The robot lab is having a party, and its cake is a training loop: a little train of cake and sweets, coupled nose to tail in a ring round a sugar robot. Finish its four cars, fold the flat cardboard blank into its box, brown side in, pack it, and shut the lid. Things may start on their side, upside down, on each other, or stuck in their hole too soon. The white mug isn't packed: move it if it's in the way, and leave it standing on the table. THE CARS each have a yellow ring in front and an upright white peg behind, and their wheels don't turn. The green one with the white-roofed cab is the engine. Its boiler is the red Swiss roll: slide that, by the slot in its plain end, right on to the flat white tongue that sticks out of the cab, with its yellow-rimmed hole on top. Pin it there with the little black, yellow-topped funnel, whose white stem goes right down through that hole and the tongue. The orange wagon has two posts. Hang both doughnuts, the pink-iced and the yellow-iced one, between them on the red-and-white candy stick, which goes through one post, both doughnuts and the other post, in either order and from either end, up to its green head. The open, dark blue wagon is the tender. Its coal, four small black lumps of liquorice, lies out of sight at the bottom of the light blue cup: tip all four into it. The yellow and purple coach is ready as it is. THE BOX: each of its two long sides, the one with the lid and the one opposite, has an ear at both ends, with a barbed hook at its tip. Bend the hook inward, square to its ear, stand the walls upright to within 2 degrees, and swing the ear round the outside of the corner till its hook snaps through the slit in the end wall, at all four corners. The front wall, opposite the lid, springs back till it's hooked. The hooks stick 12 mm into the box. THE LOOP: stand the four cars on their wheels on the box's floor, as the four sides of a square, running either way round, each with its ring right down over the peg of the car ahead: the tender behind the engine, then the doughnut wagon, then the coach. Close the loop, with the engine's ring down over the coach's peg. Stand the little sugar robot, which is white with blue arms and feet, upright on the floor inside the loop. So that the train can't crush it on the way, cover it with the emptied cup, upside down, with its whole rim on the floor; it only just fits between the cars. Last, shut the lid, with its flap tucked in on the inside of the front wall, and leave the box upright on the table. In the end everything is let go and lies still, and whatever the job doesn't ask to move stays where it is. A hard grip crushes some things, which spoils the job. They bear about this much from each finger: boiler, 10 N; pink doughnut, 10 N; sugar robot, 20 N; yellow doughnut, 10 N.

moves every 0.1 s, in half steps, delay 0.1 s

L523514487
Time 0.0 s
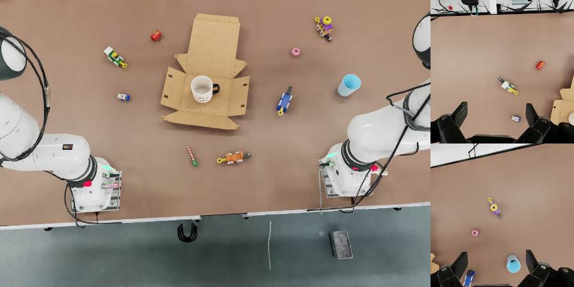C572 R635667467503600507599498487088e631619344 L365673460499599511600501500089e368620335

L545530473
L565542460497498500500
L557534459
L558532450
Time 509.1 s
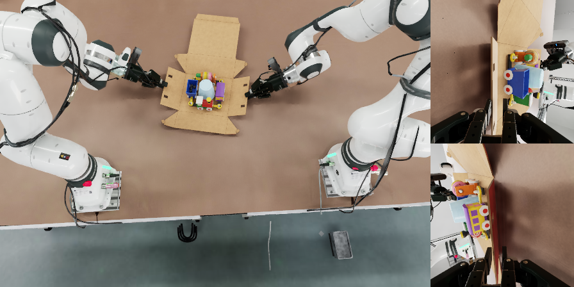C572 R531777392414545477548587493019e636644381 L440774404586550486549413492020e382635357

R489496511 L508514507501492502500
R489496511 L508514507501492502500
R490496510 L507512502
R492498506 L504508499
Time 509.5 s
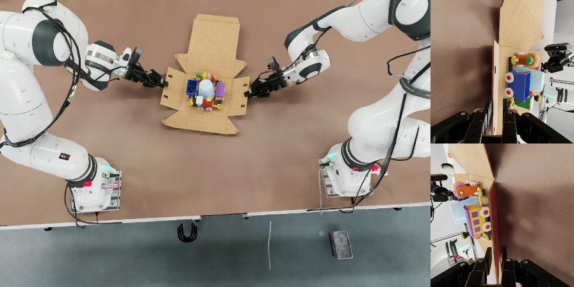C572 R530776393414545477548588493019e636644382 L441775405586550488550414493020e382635357

R494498502
hold
hold
hold
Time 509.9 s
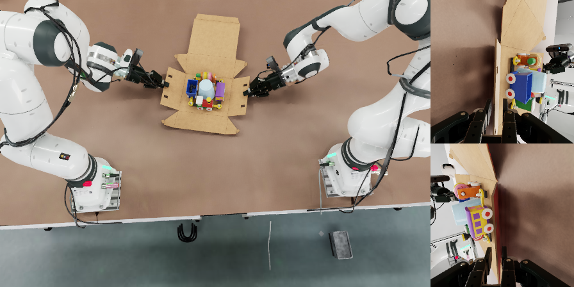C572 R529776393414545477547588494019e636644382 L442776404586551489550414494020e382636357

hold
hold
hold
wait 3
R503500500497500500485 L498498501500500500485
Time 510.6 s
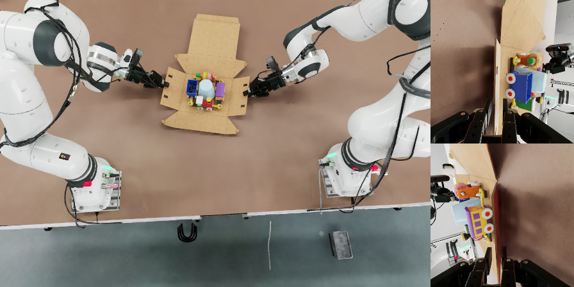C572 R529776393414545477547588494019e636644382 L442776404586551489550414493020e382636357

R503500500497500500485 L498498501500500500485
R503500500500500500486 L498498501500500500486
hold
L500496500
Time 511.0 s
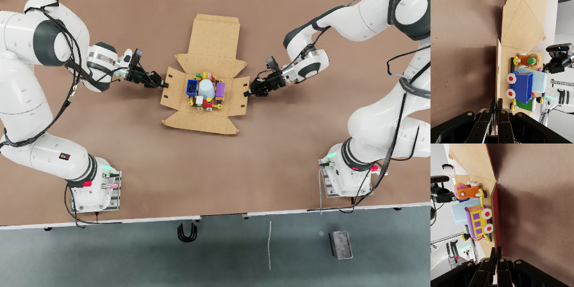C572 R529776393414545477547588493005e636644382 L442777404585551489550414493006e382636357

L500496500
L500496500
L500496500
L500496500
L500496500
R500494500498500491495 L503492500501500507495
R496490501498500481514 L507486499502500519514
R490484500496498472500 L512482499502500526500
R487478500496498465500 L516478495503502533500
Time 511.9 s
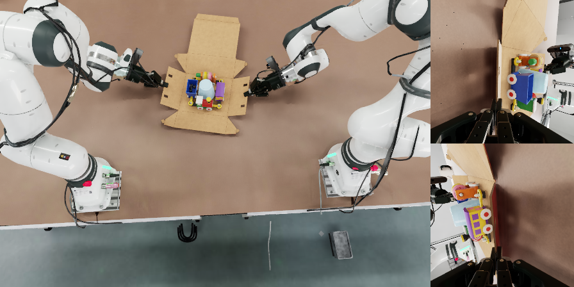C572 R529777394415547478550586491008e635644381 L441776405584553490553415492008e383635356

R485472497498494461492 L520474490503502536493
R486468495500494457487 L519478482502504539486
R486468495499494453487 L521476481502504542487
R480462498498496451500 L525472480502504544500
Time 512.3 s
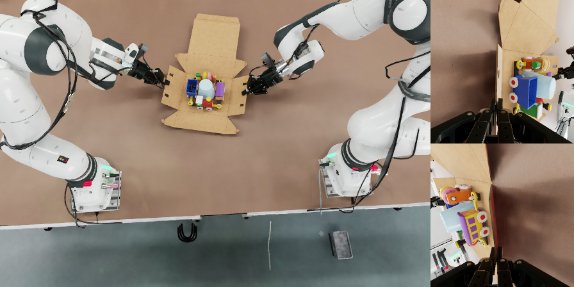C572 R527775394424560476564576488006e628638376 L443774406574567493567426491006e385630348

R476462498498496451500 L531472481503502546500
R476464501498496451500 L534472481504502548500
R474466502498498451494 L537474482504502548495
R472468504498498451514 L539476482506502546514
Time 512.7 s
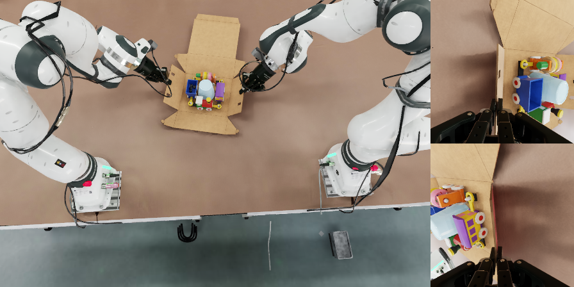C572 R524772394441576472581558487005e618632367 L445771406555583493582444489006e388625340

R470468503496498452500 L541478484506502546500
R476476501495500451500 L539482485506500546500
R475478504495500451491 L534488491507500548491
R475480507494500454486 L534490494507498545486
